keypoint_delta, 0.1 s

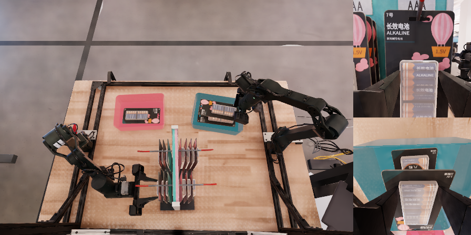R 268 932 470, -29 95 6, -21 0 -98, 50. L -85 807 94, 98 -21 1, 2 1 -100, 50. Camera 1026, -1 91 42, 100 1 0

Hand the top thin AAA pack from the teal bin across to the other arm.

R500494500491500459509500542 L500500500499499541500500459
